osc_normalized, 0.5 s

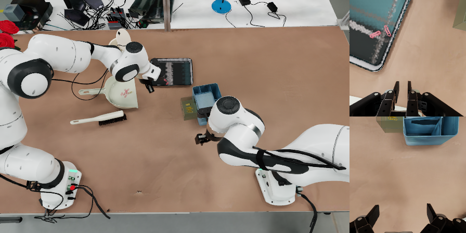R 113 -196 186, 0 -1 -100, 19 -98 1, 88. L 457 98 73, 1 -8 -100, -92 -38 2, 20. Camera -192 -29 1141, 41 -1 -91, -2 -100 0

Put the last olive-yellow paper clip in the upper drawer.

[0.000, 0.000, 0.000, 0.000, 0.000, 0.000, -1.00, 0.123, 0.362, -0.132, 0.106, 0.038, 0.100, 0.55]
